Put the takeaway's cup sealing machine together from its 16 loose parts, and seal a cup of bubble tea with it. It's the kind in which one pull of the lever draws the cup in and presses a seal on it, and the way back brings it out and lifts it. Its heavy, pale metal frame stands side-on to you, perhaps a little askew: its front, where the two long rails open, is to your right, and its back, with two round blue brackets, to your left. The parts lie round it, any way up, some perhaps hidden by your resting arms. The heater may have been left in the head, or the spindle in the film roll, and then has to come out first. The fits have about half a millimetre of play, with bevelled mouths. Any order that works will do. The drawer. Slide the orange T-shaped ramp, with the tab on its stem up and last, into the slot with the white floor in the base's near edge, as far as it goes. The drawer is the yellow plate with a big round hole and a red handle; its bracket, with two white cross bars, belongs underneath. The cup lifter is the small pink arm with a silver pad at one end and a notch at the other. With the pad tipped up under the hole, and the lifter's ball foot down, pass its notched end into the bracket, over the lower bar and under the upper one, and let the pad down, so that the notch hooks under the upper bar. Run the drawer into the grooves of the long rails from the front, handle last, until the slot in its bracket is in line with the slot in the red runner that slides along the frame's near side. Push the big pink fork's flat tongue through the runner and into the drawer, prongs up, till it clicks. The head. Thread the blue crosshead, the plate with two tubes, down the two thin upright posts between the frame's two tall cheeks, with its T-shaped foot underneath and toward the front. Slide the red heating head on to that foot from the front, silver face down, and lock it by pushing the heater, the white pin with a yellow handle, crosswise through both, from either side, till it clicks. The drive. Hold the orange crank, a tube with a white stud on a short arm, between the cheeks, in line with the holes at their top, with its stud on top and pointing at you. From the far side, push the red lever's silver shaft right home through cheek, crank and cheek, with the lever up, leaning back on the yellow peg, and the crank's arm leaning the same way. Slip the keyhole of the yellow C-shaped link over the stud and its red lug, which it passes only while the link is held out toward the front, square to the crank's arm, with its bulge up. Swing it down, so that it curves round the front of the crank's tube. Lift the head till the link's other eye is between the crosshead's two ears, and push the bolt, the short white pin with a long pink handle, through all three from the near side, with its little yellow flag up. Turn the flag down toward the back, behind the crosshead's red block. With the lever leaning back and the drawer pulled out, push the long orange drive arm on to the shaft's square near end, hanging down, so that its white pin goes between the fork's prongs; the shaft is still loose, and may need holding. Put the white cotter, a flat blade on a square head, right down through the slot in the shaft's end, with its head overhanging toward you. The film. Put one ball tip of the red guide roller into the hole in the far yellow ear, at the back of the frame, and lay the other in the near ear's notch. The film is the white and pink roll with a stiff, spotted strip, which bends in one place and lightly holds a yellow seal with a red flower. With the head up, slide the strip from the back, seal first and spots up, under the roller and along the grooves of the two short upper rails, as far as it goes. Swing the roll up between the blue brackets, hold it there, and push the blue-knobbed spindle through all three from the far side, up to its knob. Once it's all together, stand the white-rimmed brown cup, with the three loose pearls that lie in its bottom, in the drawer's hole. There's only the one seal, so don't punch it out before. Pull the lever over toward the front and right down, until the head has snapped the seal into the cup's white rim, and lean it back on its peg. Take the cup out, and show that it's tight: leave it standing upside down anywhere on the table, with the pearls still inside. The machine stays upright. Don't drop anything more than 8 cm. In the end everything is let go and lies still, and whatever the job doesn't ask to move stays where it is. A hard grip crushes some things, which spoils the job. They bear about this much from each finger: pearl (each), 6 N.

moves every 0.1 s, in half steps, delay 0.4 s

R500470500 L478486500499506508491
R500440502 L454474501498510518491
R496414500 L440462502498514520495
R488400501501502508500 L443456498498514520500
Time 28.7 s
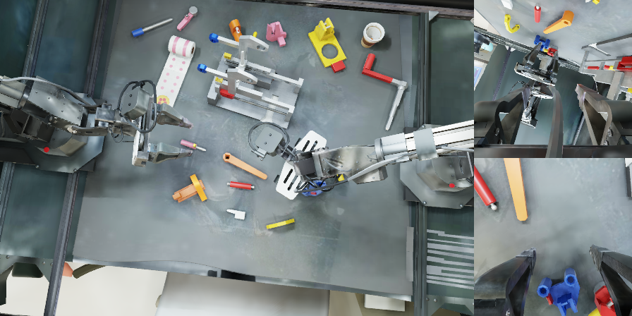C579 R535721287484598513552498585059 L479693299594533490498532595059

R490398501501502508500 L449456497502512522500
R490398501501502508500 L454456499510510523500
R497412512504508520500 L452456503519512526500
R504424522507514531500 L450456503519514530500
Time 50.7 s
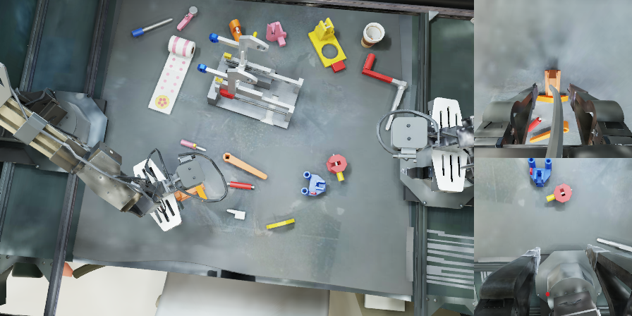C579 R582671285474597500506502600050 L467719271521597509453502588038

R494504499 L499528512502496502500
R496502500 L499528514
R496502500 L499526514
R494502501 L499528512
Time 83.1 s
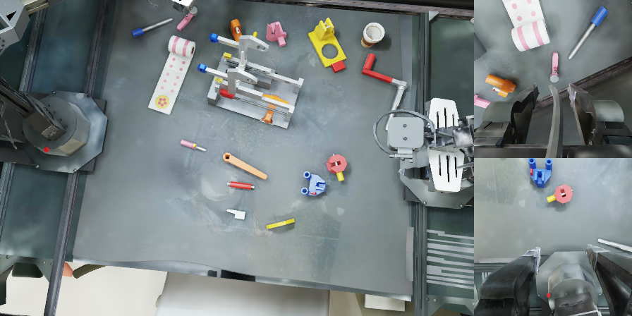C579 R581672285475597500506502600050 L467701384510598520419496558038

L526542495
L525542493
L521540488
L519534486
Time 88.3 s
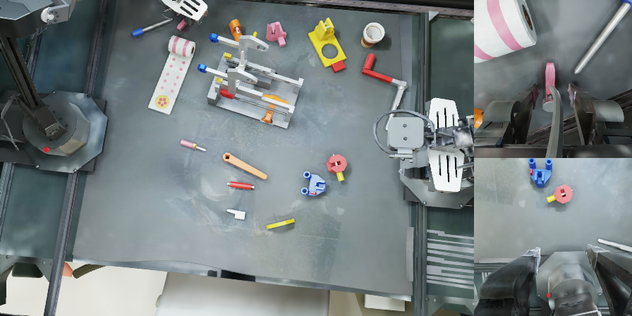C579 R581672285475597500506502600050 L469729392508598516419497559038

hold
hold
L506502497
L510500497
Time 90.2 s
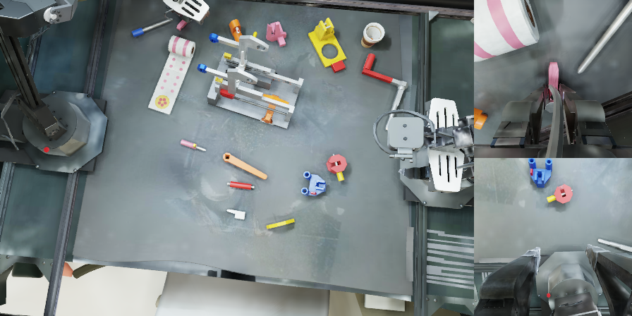C579 R581672285475597500506502600050 L470730392509598516419497559012

L506500497
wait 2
L502482500
L504462500
L502432500503496494490
L504406500509490489490
L501380488516480480490
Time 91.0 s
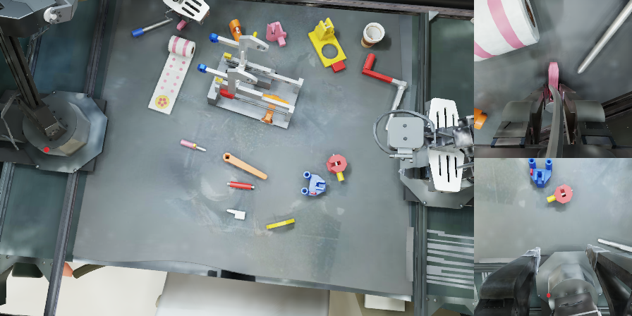C579 R581672285475597500506502600050 L470730392508598516419497559012

L493370471518472476490
L494380438514472477490
L496392418512476477490
L499424410506486481490
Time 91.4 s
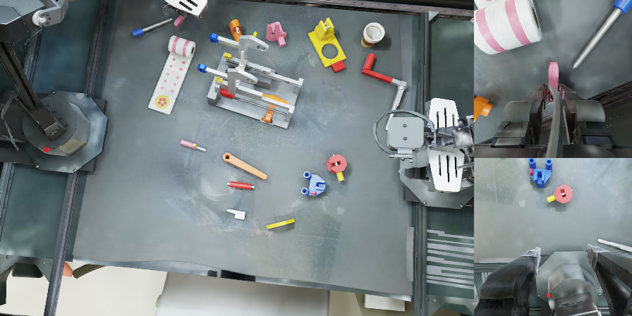C579 R581672285475597500506502600050 L469718391510598519415499553012

L501448411505494485490
L502464415503496488490
L502478443501500492490
L502488443
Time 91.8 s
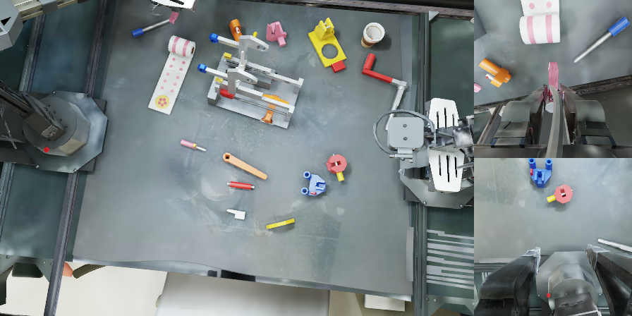C579 R581672285475597500506502600050 L468700379519594528408508537011

L501494434500504496490
L506494417497506494490
L506494439500506496490
L504500443500506498490
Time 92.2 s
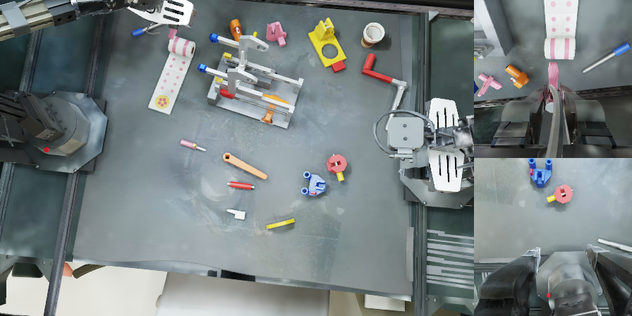C579 R581672285475597500506502600050 L468696368523593529407512535011

L503504433498508500490
L506508417496512500490
L506506441498510500490
L504510443498510500490
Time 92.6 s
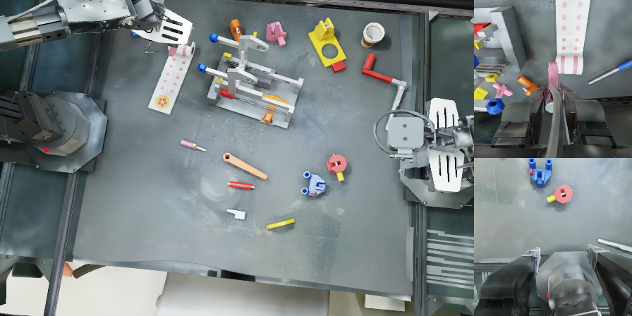C579 R581672285475597500506502600050 L469696356526593527408515537011

L504514437498512502490
L508516419498516502490
L508510441498512502490
L504516443498512504490
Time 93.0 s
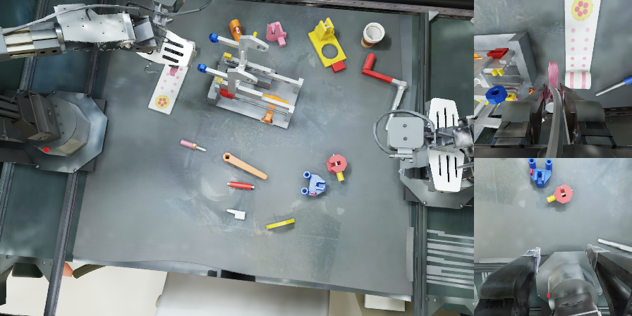C579 R581672285475597500506502600050 L470697345527593524410516541012

L504520439499512506490
L506526421499518508490
L504524443499514508490
L505524445499512508490
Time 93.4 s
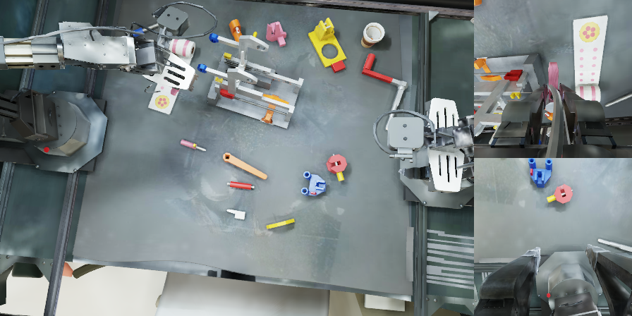C579 R581672285475597500506502600050 L472699334528594521413516546012

L504530439501514510490
L506532421501518510490
L504522443501514508490
L507522447501512508490
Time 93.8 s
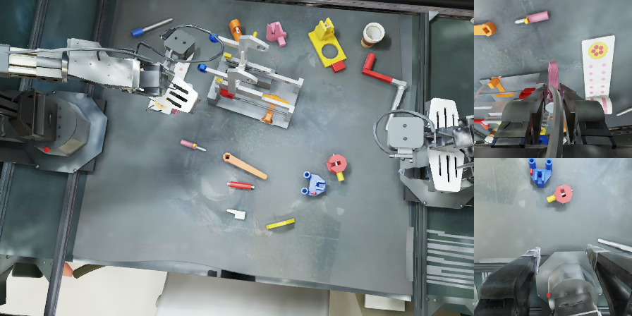C579 R581672285475597500506502600050 L473702324526595517416514552012

L510526441501512508490
L514530424503516508490
L513520444503514506490
L513518446503512506490
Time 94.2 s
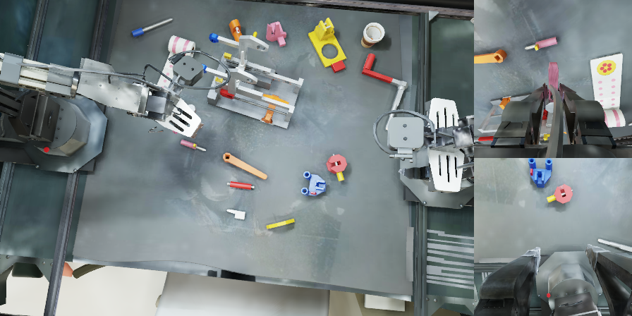C579 R581672285475597500506502600050 L474707313522596515420509559012

L514522440503512506490
L514528424503514508490
L513518444502512504490
L511522447502510504490
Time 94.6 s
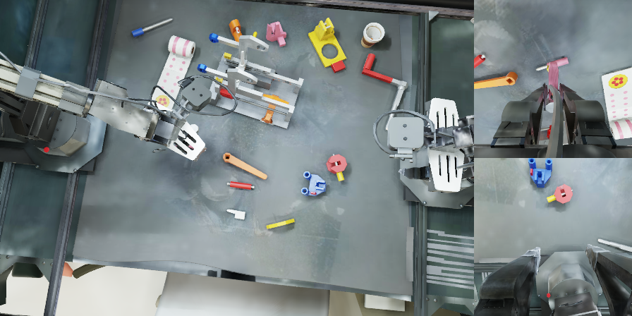C579 R581672285475597500506502600050 L475711303519597514424505565012

L514526440504510504490
L515530428504512504490
L511520445502510502490
L510516455502508502490
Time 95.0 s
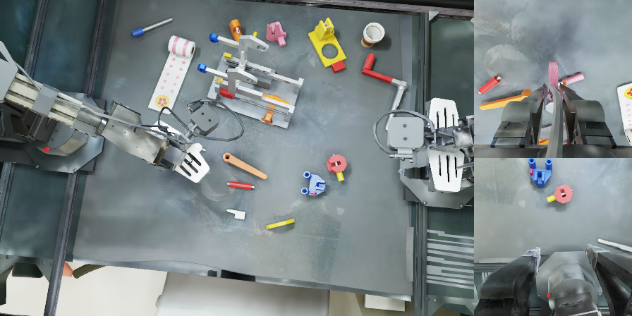C579 R581672285475597500506502600050 L477716293516598514428502570012

L512514461
L510516461502504502490
L507512465502506502490
L507508471
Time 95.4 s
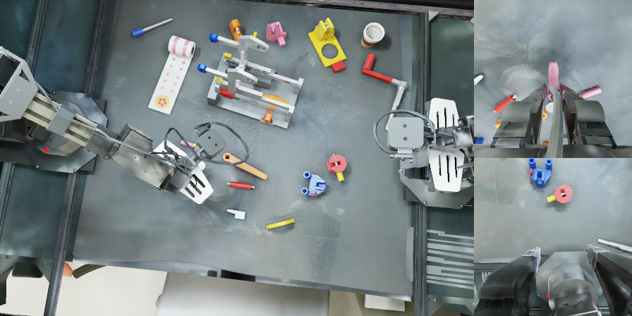C579 R581672285475597500506502600050 L478720283515598515432499573012

L508506477
L506504479502504498490
L506504479
L506504479
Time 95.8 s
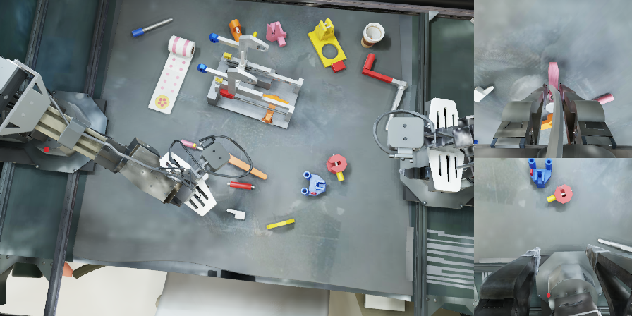C579 R581672285475597500506502600050 L479723278514598516434497575012

L508504479500504500490
L507502485
L505498489
L503498492
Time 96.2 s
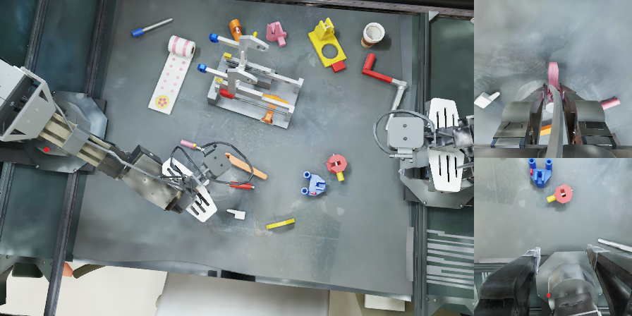C579 R581672285475597500506502600050 L479724275514598516434497575012

L503496494
L501496494
L501496494
L503496494
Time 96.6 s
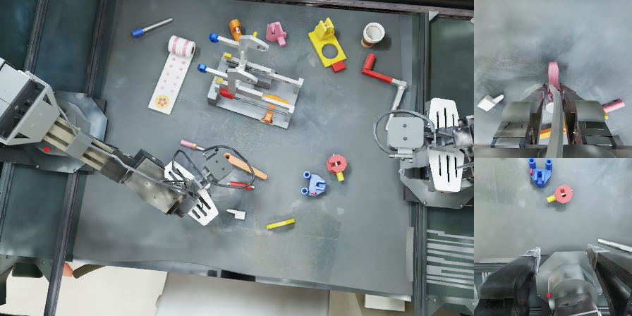C579 R581672285475597500506502600050 L480725274514598516435497576012

L503496494
L501498494
L501498494
L501498494
L501498494
L501498494
L502496498
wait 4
L500504498
L498510500
L498512498
L496516498
L492520501502500504490
L490522503
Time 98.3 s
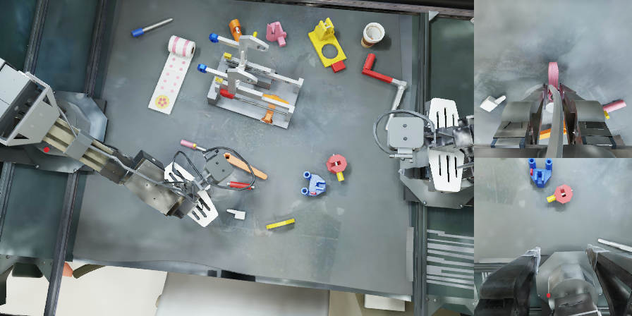C579 R581672285475597500506502600050 L480725273514598516435497576012

L490520501
L492520501
L492516501
L492512505
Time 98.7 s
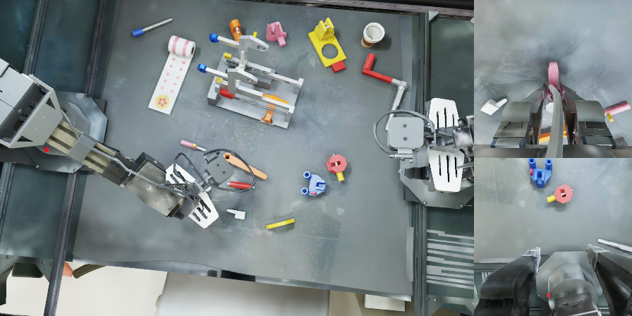C579 R581672285475597500506502600050 L480727273514598516436496577012

L490508505
L490508505
L491508507
L490508505
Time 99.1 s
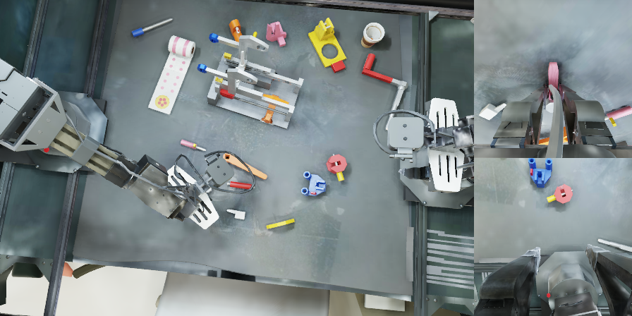C579 R581672285475597500506502600050 L480729272514598516436497577012

L490506505
L490506505
L490506505
L490506505
L491506507
L494504503
L496504500
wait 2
L498502500500500500524
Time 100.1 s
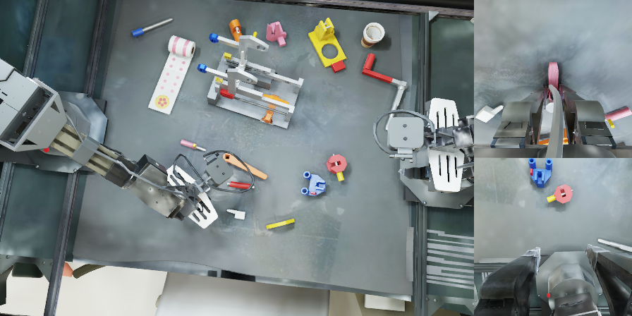C579 R581672285475597500506502600050 L480729273513598517436496576012

L498502502500498502524
L498502498500500500518
L498502500
hold
hold
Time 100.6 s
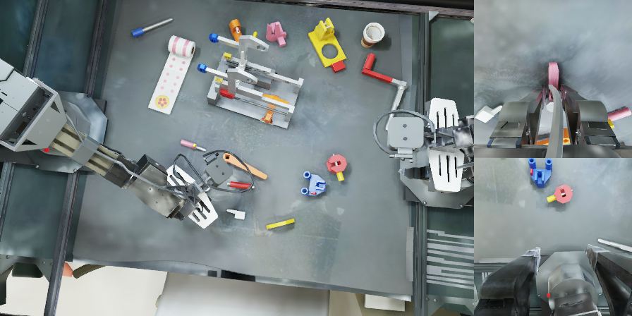C579 R581672285475597500506502600050 L479729273513598517435496576031

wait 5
R495512527500508498493 L498494498
R487522554498518496493 L496484496
R485532574497526494500 L496476496
R491524551498518496500 L498478496
R491526549498516496500 L501470494
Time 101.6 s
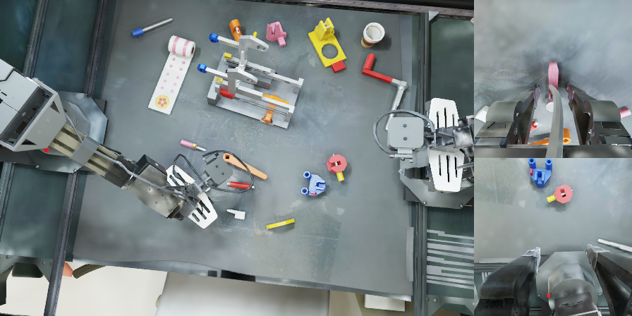C579 R581672286475597500507502600047 L479729273513598517435496576033

R487528556496518496500 L503462492
R485534572495524494500 L503456490
R493524549498518496500 L507464491
R491524547498516496508 L494450503496510496516
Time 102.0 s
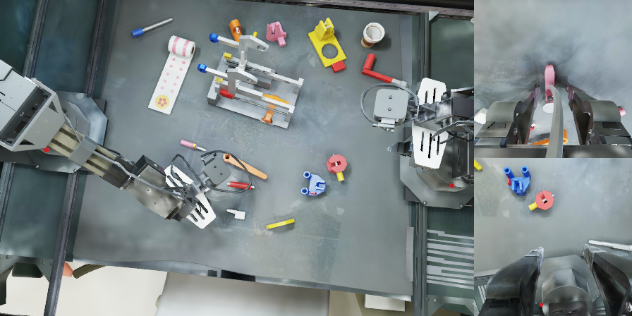C579 R578676296477597502519503598043 L478728273511598518435493576033

R487528556496518496508 L480436516496520496516
R487532572495524494505 L469426527496524496509
R491520551498518498500 L478448522498514496500
R485514550498516500500 L477448526498514496500
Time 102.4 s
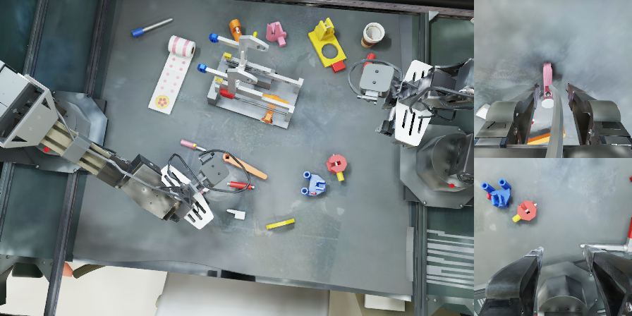C579 R576681306480598503530503595046 L477724272512598518437494577040

R482518560498518500500 L467444535498520498500
R481524574498524498500 L462430540498524496500
R485512552500516500500 L475452531498514498500
R485512552500516500500 L475452529498514498500
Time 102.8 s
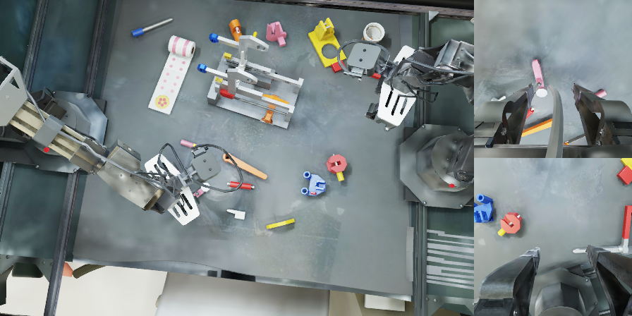C579 R574686316484599503542504591051 L472715275515598514447496585049

R482516562498518498500 L467446533498520498500
R482522576498526498500 L462436540498524498500
R487512556500518500500 L475454531498514498500
R487512554500518500500 L473454531498514498500
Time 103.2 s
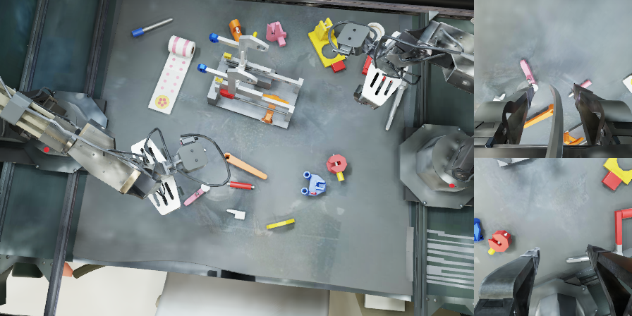C579 R572691326487599503551505586051 L466706280517598511459497591049

R482514562500520498500 L467448533498520498500
R481520574500524498500 L460438538498524498500
R487510554500518500500 L473456527498514500500
R487510556500518500500 L473458529498514500500
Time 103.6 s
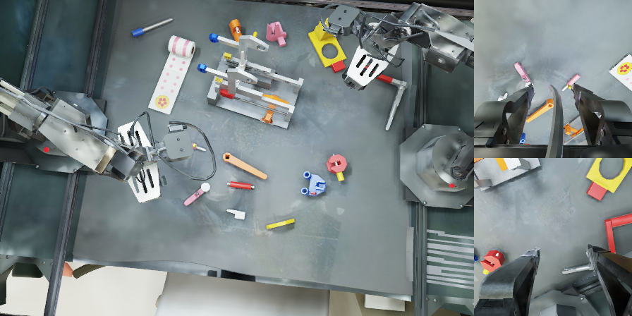C579 R569695336489599502561505579051 L460697285520598508472498596049

R482512564500520500500 L469450531500520500500
R481518574500524498500 L462438538498524498500
R487506556502518500500 L476454524498514498500
R487506556502516500500 L478448524498514496500
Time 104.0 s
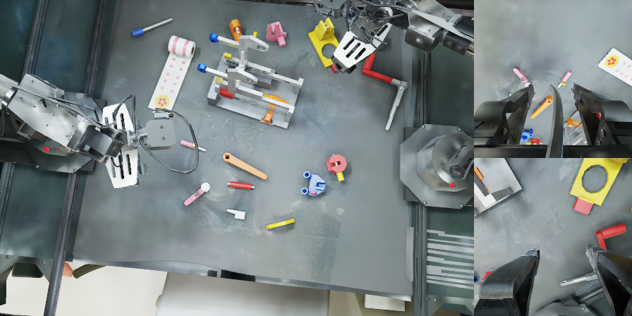C579 R567700346492600501570505571051 L454688290520598504485499599049

R484510564502520498500 L473440527498520496500
R485514572500522498500 L471434531496522496500
R489504553502516500500 L480450524496514498500
R491500547502514500500 L493470513498506498500
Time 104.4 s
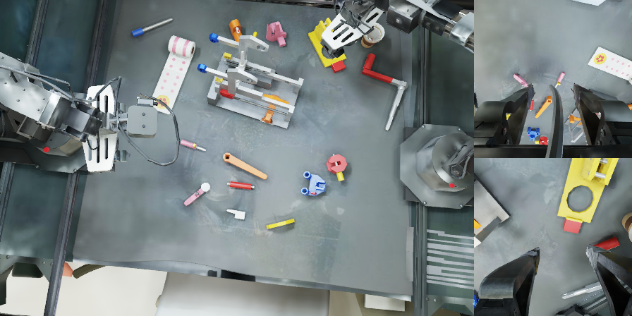C579 R564705357495600501578504562051 L447681296520598502498499600049

R490496543502514500500 L502484502
R490496539502514500500 L506488499
R494492537502512502500 L508488497
R493490531502508502500 L508488497
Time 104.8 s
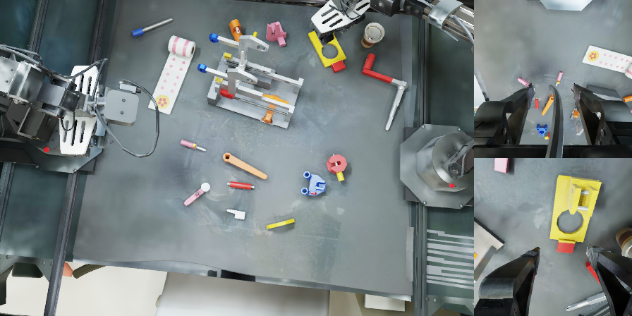C579 R562709366497600500585502553051 L442673300521598498508500600049

R494488525502508502500 L508490497
R496486521504506502500 L508490499
R496486521504506502500 L506490499
R496484519504506502500 L508490497
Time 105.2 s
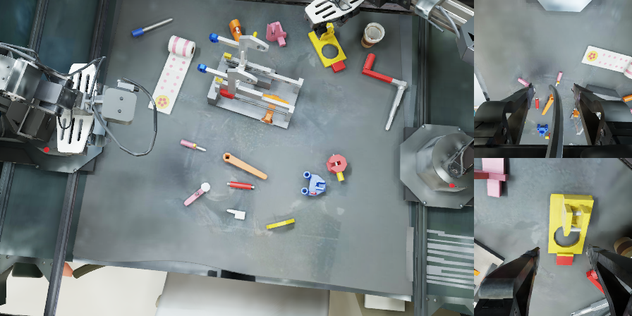C579 R561712372499600499588502548051 L442673300521598498508500600049

R498484520502506502500 L508492499
R496482519504504502500 L508492499
R497480514504504504500 L508490497
R497478508504502504500 L508490497
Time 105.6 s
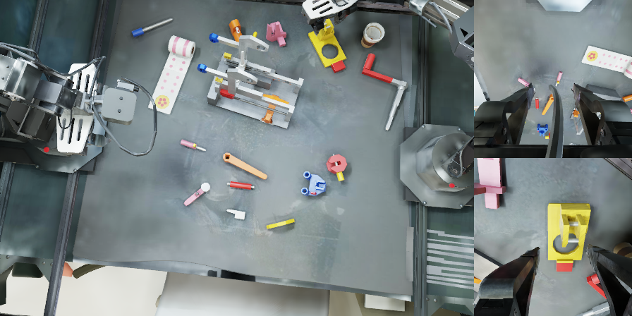C579 R560713374500600498589501545051 L442673300521598498508500600049

R499478506 L508492497
R499480506 L508490497
R499478506 L508492499
R499478506 L508492499
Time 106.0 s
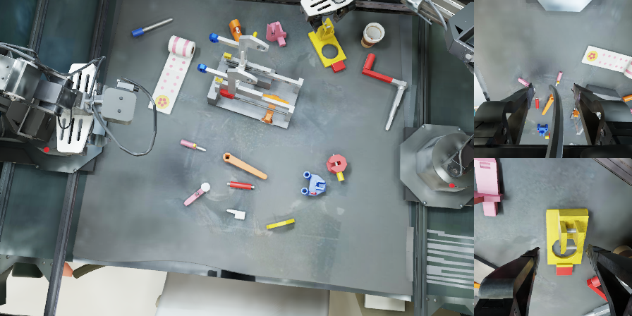C579 R560714376500600498590501544051 L442673300521598498508500600049

R499478506 L508490499
R499476508504502504500 L508492497
R499478506 L508492497
R498480504 L508492499
R498480504 L508490499
R498482504 L508490497
R498480504 L508492497
R498482502 L508490497
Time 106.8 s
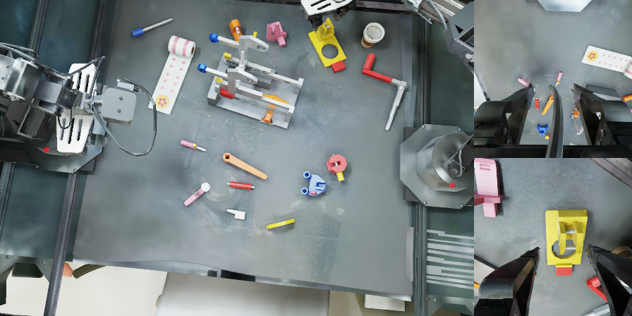C579 R560713376500600498590501543051 L442673300521598498508500600049

R498480504 L508490497
R498480504 L508492497
R498480504 L508490497
R498480504 L508492499
R498480504 L508490499
R498480504 L508490497
R498482502 L508490497
R500484502 L508492497
R500484502 L508490497
R498484500 L508492499
R498484502 L508490499
R500486502 L508490497
R498486502 L508492497
R502488504 L508492497
R507490505502502502500 L508490499
R511496507 L508492499
R507496505 L508490497
R506498503502502502500 L508492497
R508500501 L508492497
R512504501500502502500 L508490499
R512502501 L508490499
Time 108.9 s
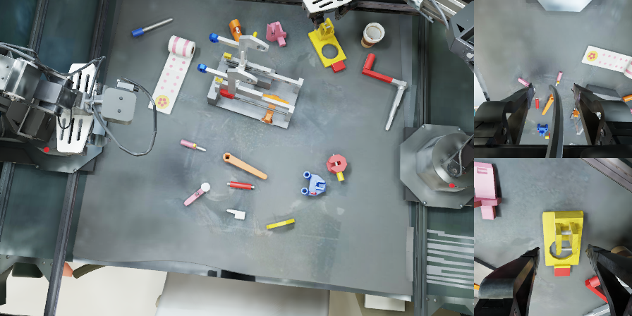C579 R561713378499600499591501542051 L442673300521598498508500600049

R508498497 L508492497
R504496496 L508490499
R501496494 L508490497
R501496494 L508492497
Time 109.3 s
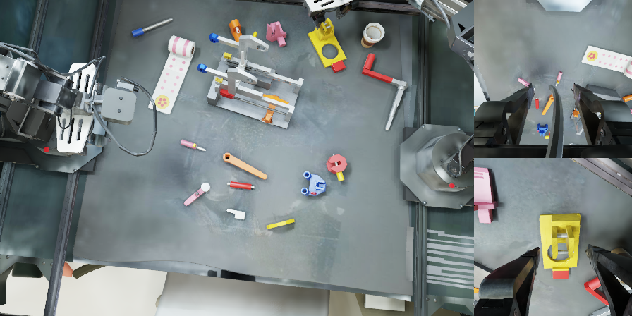C579 R562714379498600499591502540051 L442673300521598498508500600049

R501496494 L508492497
R500494498 L508490499
R500494498 L508490497
R500494498 L508490497
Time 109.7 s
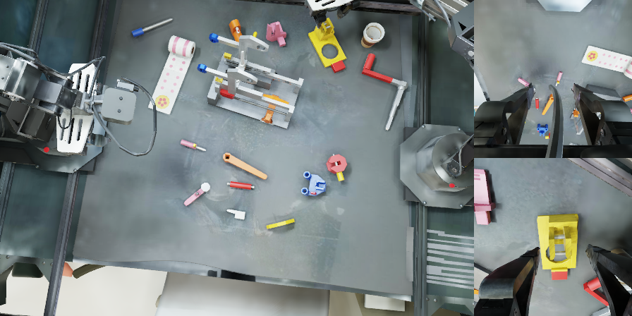C579 R562714379499600499592502540051 L442673300521598498508500600049

R500494498 L508492497
R500494498 L508490499
R502494498 L508492499
R500494498 L508492497
R500496498 L508490497
R500496498 L508492497
L508492499
L508492497
